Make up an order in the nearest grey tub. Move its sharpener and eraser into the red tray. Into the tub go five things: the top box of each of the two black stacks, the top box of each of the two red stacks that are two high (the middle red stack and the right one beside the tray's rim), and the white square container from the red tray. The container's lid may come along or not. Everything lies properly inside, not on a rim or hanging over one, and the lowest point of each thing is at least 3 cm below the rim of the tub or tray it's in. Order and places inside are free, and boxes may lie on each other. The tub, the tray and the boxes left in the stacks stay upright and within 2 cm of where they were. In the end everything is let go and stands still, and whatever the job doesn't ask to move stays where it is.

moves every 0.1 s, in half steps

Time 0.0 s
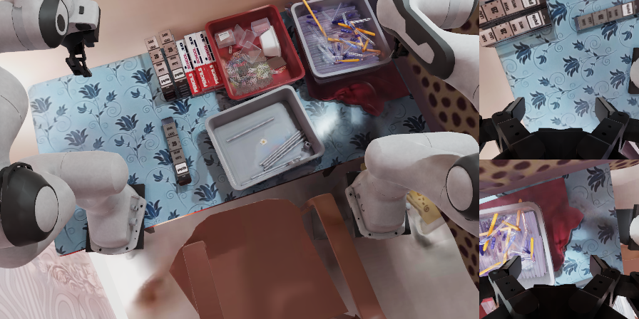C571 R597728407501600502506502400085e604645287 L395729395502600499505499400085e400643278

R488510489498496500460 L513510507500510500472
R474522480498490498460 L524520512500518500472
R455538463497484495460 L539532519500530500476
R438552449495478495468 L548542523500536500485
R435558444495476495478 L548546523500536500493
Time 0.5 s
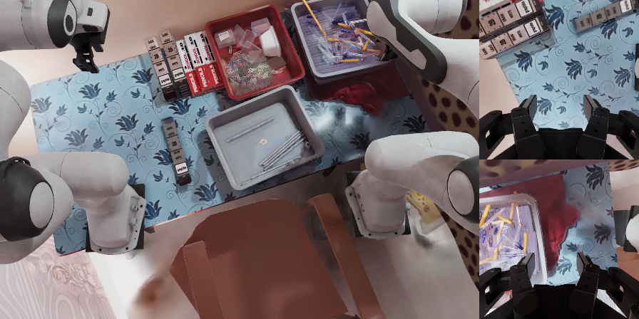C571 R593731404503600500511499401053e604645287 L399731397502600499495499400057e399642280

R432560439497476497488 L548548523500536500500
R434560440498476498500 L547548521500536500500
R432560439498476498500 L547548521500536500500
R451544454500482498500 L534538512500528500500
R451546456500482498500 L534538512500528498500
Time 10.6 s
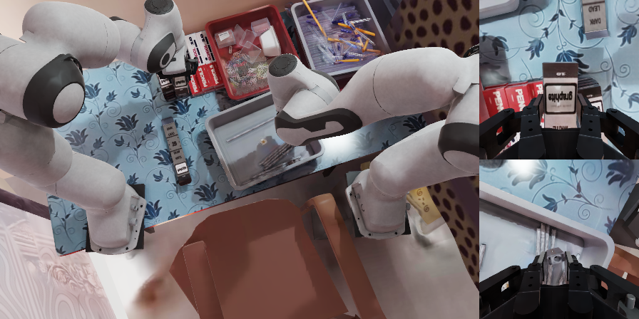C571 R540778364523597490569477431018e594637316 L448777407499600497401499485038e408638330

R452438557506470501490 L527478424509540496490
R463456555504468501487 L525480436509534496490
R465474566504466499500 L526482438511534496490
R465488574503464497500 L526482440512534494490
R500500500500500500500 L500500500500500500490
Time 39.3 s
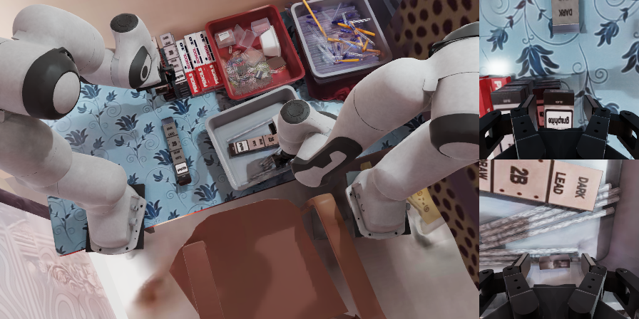C571 R539796345511599495592492539064e587638323 L430786406506600500404506473058e405638332

R494506501 L502524511
R496502501 L502522511
L500518510
L500512510
R498498502500500500460 L500510510
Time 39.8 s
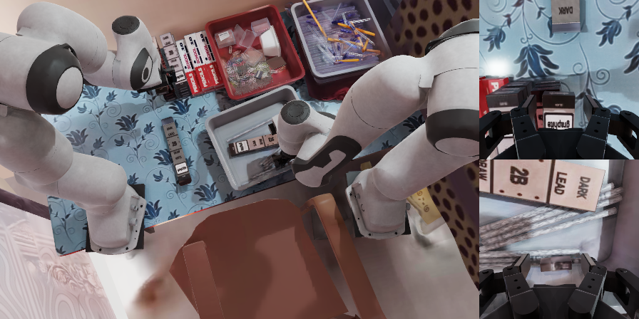C571 R538797345510599495592492539063e586638324 L430788406505600500404505473058e406639334

R498498502500500500460 L500508510
R500498500500500500460 L500508510
R500498500500500500460 L500506508
R502500498498500500460 L501506506
R507500497498500498464 L502504502
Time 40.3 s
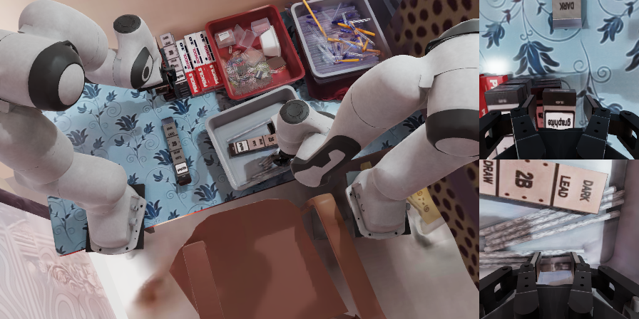C571 R537797345510599495592493539036e586638324 L430789407505600500404505473058e406640336

R507500497498500498464
R507500497498500498464
R507500497
R507500497
R506500499
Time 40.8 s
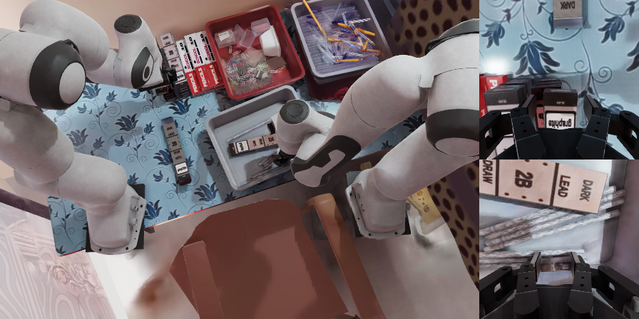C571 R537797345510599495592493539036e586638324 L430789407505600500404504473058e406640336

R506500499
R506500499
R506500499
R504500499 L498498498500500500460
R504500499 L498498498500500500460
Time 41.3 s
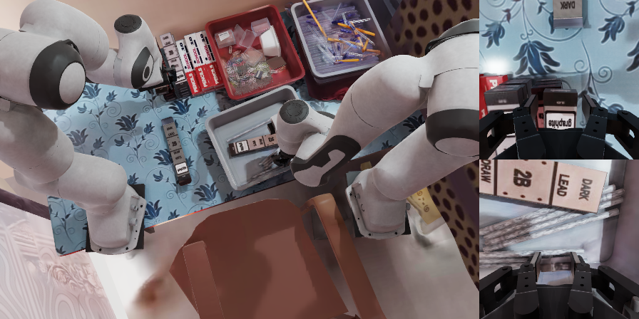C571 R538797345510599495592492539036e586638324 L430789407505600500404504473050e406640336

R504500499 L498498498500500500460
L498498498500500500460
L498498498500500500461
L498498498500500500461
L498498498500500500461
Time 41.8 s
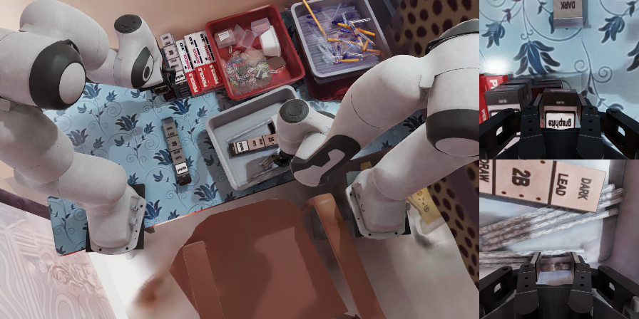C571 R538797345511599494592492539036e586638324 L430789407505600500404504473038e406640336

hold
hold
hold
hold
hold
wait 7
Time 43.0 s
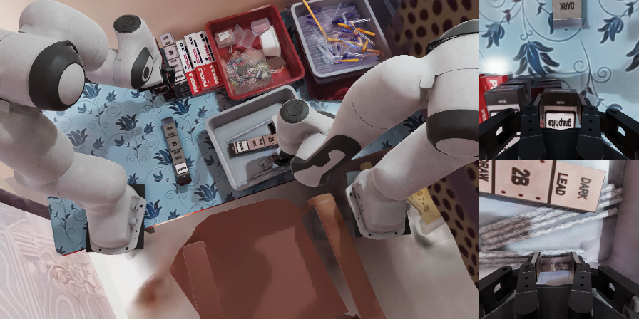C571 R538797345511599495592492539036e587638323 L430789407505600500404505473038e406640336

R495482503
R488464506
R477432511
R461402518
R439378542505500505490
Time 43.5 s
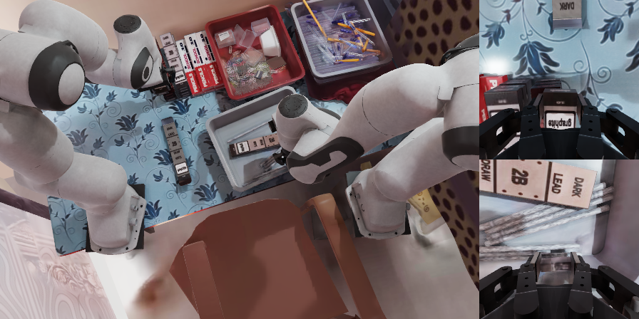C571 R539791345514599492592490539036e592637317 L430789407505600500404505473038e406640336

R422362562506500508490
R422390583506502508490
R427424596505504507490
R439456607503506503490
R456480586
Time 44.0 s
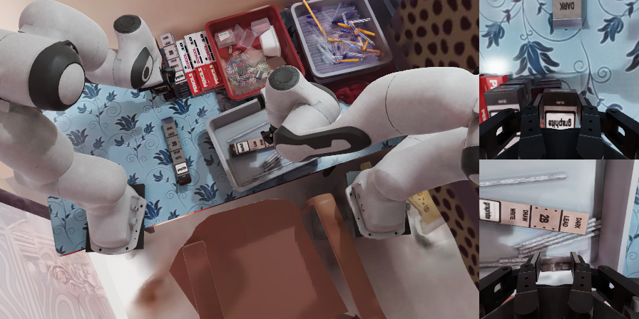C571 R529775356510599495593493536036e599637311 L430789407505600500404505473038e406640336

R455492588500506498490
R448498593
R442498604500506498490
R447498588500508500490
R444500592500510500490
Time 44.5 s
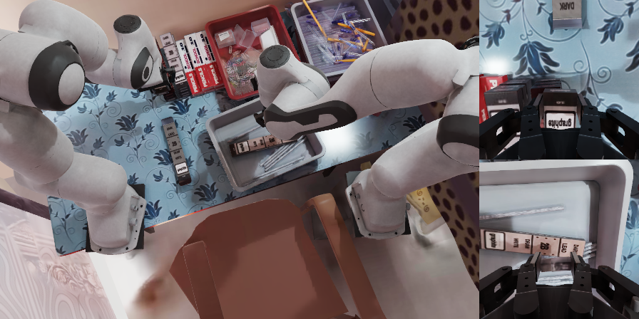C571 R524775369510599494594493535036e592637320 L430789407505600500404505473038e406640336

R443502598500510500490
R438500609500510498490
R446500592500510500490
R447500597500510500490
R446502603500510498490
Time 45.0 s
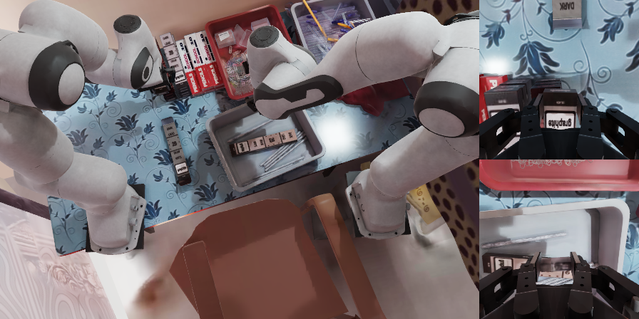C571 R518775381509599493595493532036e587638331 L430789407505600500404505473038e406640336

R444500612502512498490
R449500597502510498490
R448502601502510500490
R449502607502512498490
R445502617502512498490
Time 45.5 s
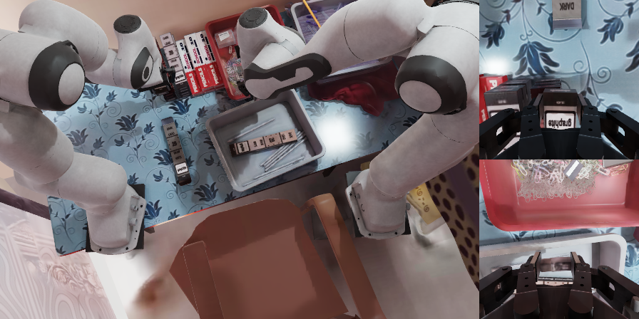C571 R512774394510599492596493529036e582641342 L430789407505600500404504473038e406640336

R452502602502510498490
R451508606502512500490
R452512610504512501490
R448516619504514499490
R459512601504512499490
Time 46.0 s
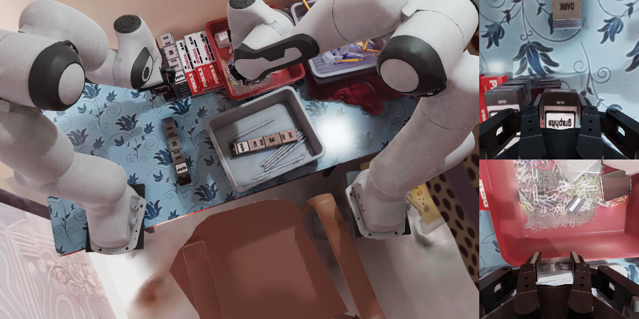C571 R506775407509599492597493525036e578646352 L430789407505600500404504473038e406640336

R466538589502510498490
R473560574504508499490
R477570565504508499490
R479572555504506501490
R478564550507506504490
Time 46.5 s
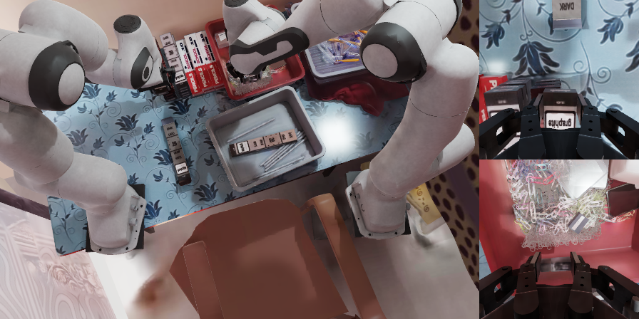C571 R504785412511599489597492524036e574652361 L430789407505600500404504473038e406640336

R477554546509506504490
R478544544509506504490
R478534542509506504490
R478528542509506504490
R478526544509506504490
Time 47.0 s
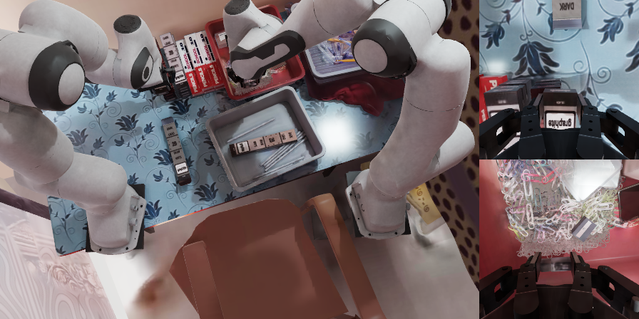C571 R504792413511599489597491523036e572655365 L430789407505600500404504473038e406640336

R478524544511506505490
R478526544511506505490
R478524542509506504490
R478520542509506504490
R478514542509504504490
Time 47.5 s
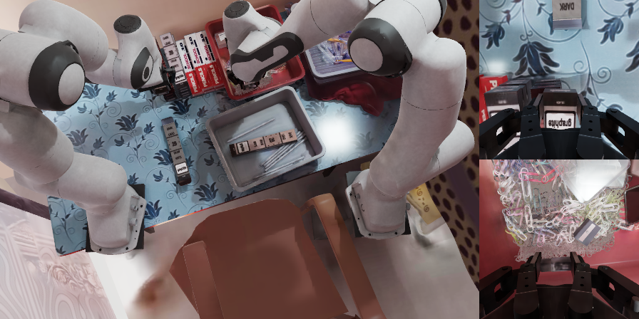C571 R504795413512599489597491523036e571657367 L430789407505600500404504473038e406640336

R480510543511504505490
R480506543511504507490
R480506543509506506490
R480506541509506506490
R484506535507504504490
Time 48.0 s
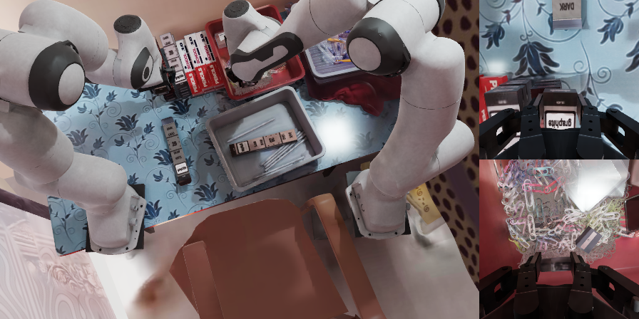C571 R503795416510599492597492522036e570658367 L430789407505600500404504473038e406640336

R488506524505504503490
R495504513
R499502504
hold
R502496498
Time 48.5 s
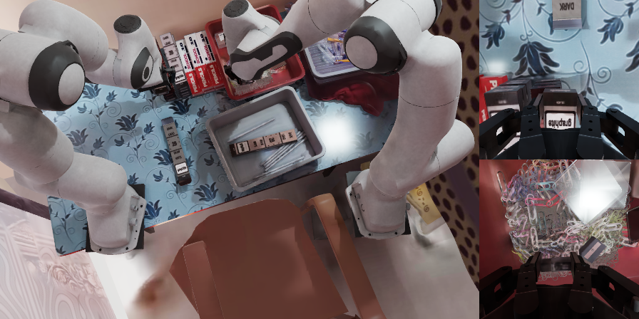C571 R502797418509599493598493520036e570659369 L430789407505600500404504473038e406640336

R502496498
R501496496
R501496496
R501496496
R501496496
R501496496
R503498497
R502498498
R504498499
R504498499
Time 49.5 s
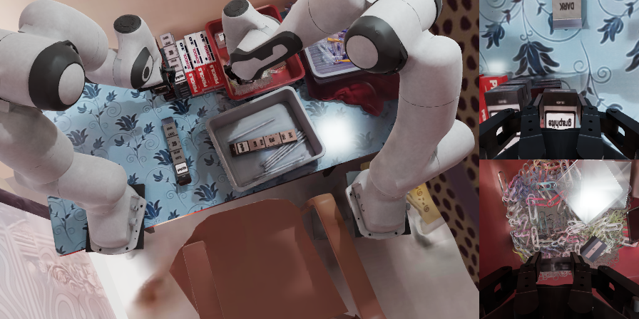C571 R501796418509599493598493520036e570659369 L430789407505600500404504473038e406640336

R504498499500500498514
R503498497500500498513
R503498497498500498513
R503498497498500500507
R503498497
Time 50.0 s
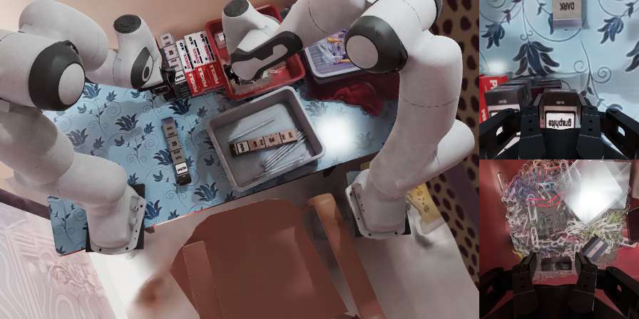C571 R501796418509599493598493521049e570659369 L430789407505600500404504473038e406640336

R503498497
R503498497
R503498497
R503498497
R503498497
hold
L501480496
L504460493
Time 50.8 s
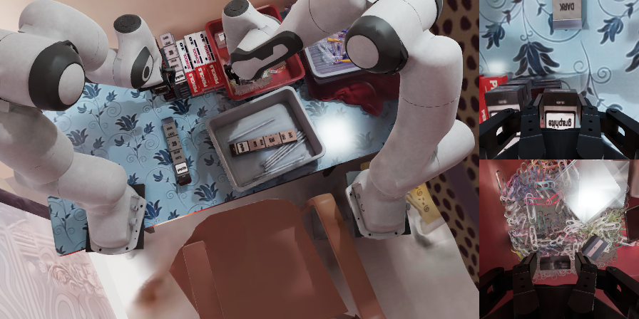C571 R502796418509599493598492520048e570659369 L430789407505600499404504473038e406639335

L505432487
L506408481502502498490
R498480502 L520412457504516499490
R495460503 L533424438506532499490
R495460505 L526452438506528501490
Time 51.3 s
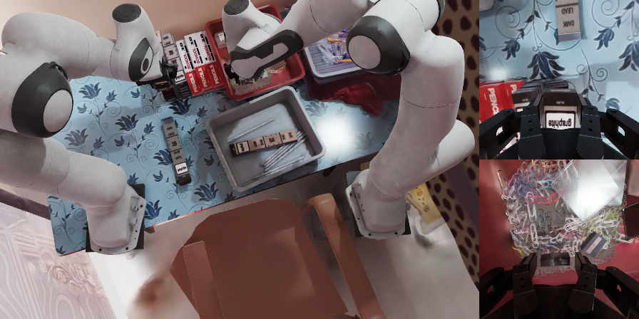C571 R502794418509599492598493520048e571658368 L435777404505600499402505481038e404637323

R492440506 L530476433506528501490
R492426508 L533490436506530501490
R490414510 L537496435504532501490
R501414531502496498521 L546496434506534501490
R511418550505496497521 L550496435506536501490
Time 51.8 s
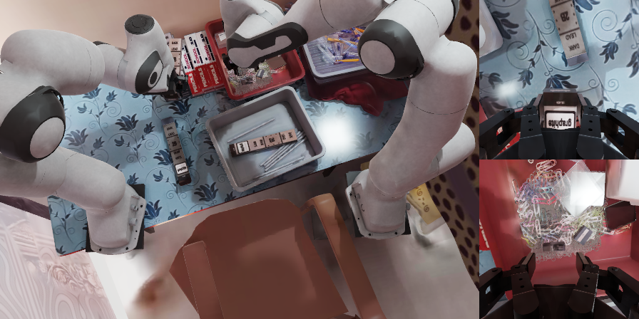C571 R502780419510599493598492521056e574653363 L444775393505600498400505502038e403636315

R519430562505496497518 L545496438506534501490
R530458575507494495509 L542496442508534502490
R538484585507494495500 L540496443508534502490
R545502592510492494500 L541496446508534500490
R534510575508492494500 L528494459506524499490
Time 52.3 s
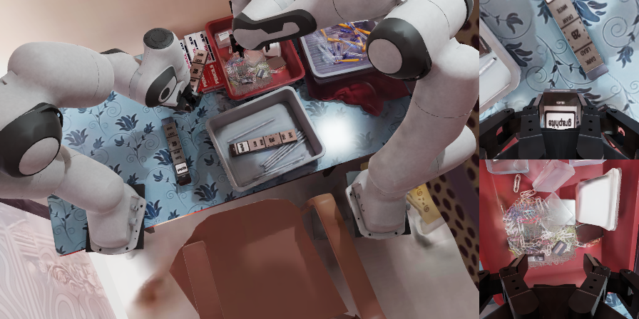C571 R509772430512599497597489522070e578651362 L454775383504600498403504524038e403636312

R533512579508492494500 L528496459506524499490
R532514585510492492500 L531496456508528500490
R534516594510490492500 L536498451508532500490
R532518593510492492500 L548498441508536500490
R527520588508492494500 L555498437508540500490
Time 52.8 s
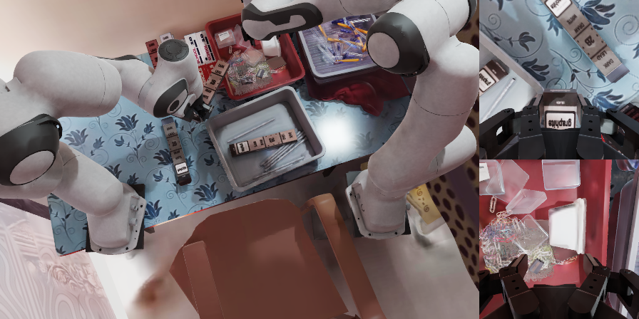C571 R518772442515599501596485525070e579652364 L463775375503600498410504543038e403636310

R515518571507494495500 L543498448508534500490
R503518552505494495500 L546496449509536498490
R494516537505494497500 L550496450509538498490
R489514530505496497500 L544496459509532498490
R490514526505496497500 L553496455509534498490
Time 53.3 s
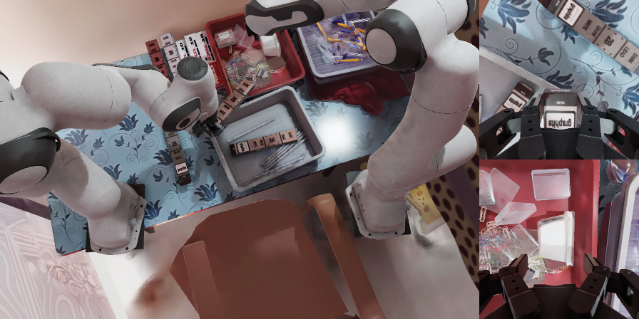C571 R520772446516599502595484525070e579653366 L473775364502600498422503563038e404636309

R490514526505496497500 L560498452509538498490
R490514526503496497500 L552500463507534497490
R489514522 L557502458507536497490
R490512516 L561504456507538497490
R494506509 L555506463507534497490
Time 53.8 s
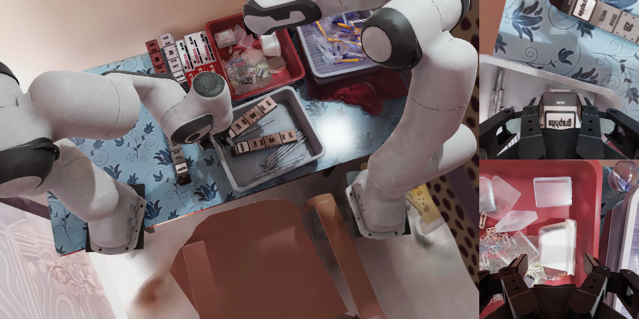C571 R519774449517599504595483527070e578655368 L483774354503600499438502579038e406636308

R499500504 L561508458506536499490
R502496500 L566508455506540499490
R505494497 L557508466506534499490
R505494497 L557518464506538499490
R505496495 L555528463506544499490
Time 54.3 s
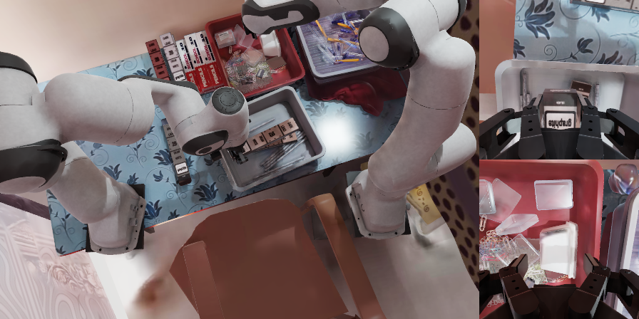C571 R518775450517598504595482527070e577656369 L493775345502600500458501591038e410637311

R503496495 L545556471506534499490
R503496497 L534576477505520497490
R503496497 L523584487503508497490
R503496497 L514582493
R503496497 L511570498
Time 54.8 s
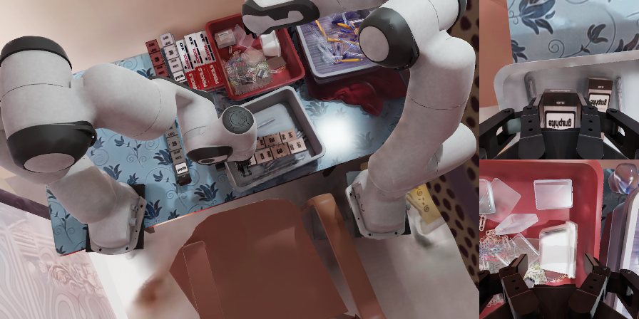C571 R519775450517598504595482527070e577656369 L496786341502600501470499595038e420639320

R503496497 L509558504
R503496497 L509546506
R503498497 L509536504
R503500497 L510530500
R501502494 L511524498
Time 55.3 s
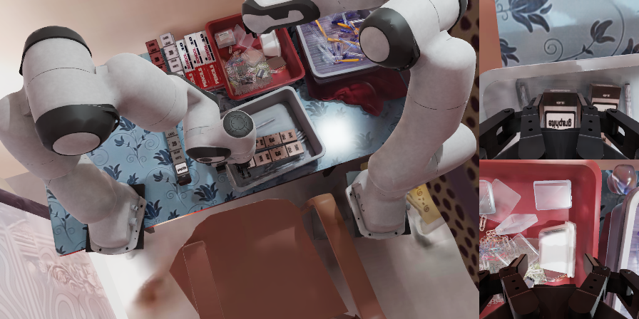C571 R519774450517598504595482527070e577655369 L496794342501600501470499595038e427642327

R501502494 L511524496
R501502496 L511522496
L510522494
L510516494
L510510494
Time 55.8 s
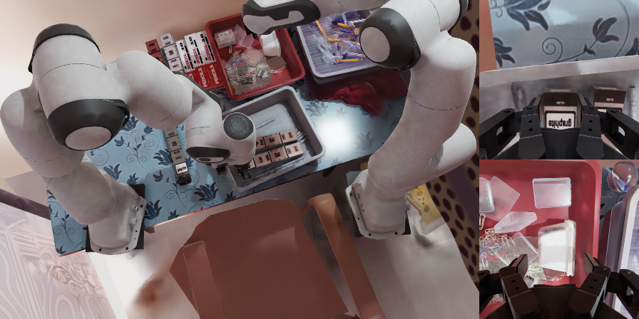C571 R519774449518598504595482527070e577655368 L496797342501600501469499595038e429644329

L512506494
L512502494
L509502496
L509502496
L505502495
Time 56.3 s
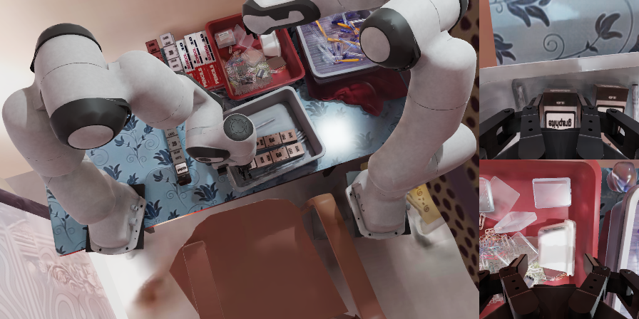C571 R519774449518598504595482527070e578655368 L497798342503600502469499595038e430644330

L503502497
hold
hold
hold
hold
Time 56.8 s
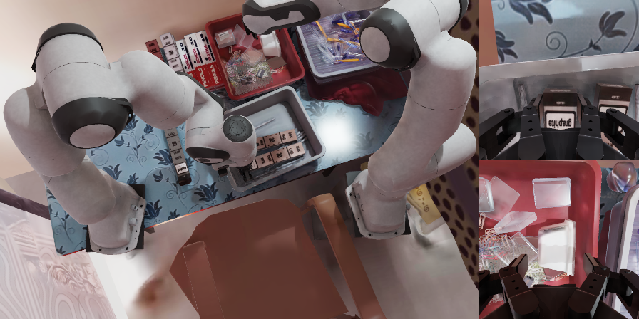C571 R519774449518598504595482527070e578655368 L498798341504600502468499595038e431644330

hold
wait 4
R502514502502502502500 L496498499500500500514
R503528503502504500500 L496498499500500500514
R507538504 L498498500500500500514
R509544506 L498498500500500500507
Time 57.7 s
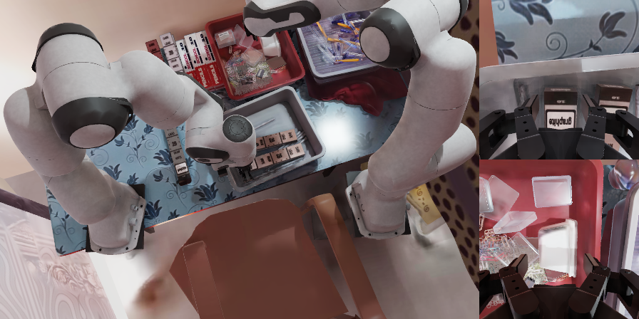C571 R519776449517599504595483525070e578655368 L498798341504600502468500595052e431644330

R508548510
R508550512
R508550512 L498476500
R506550512 L498456500
R505548513 L496436501
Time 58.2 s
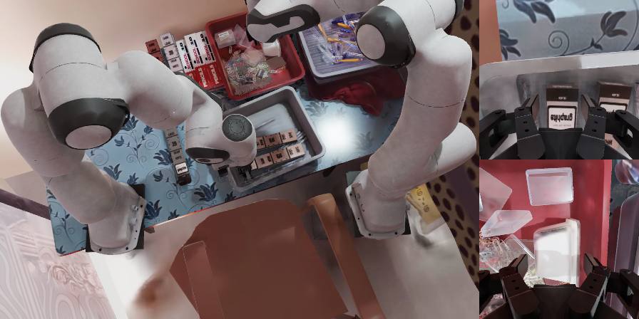C571 R521783449516599504595483525070e577657371 L498796341505600501467501594052e428643329

R505546513 L489424502
R503536513 L485418503503504505500
R501524513 L482416500503504505500
R499516512 L476416515501496504490
R499510512 L471418528499488504490
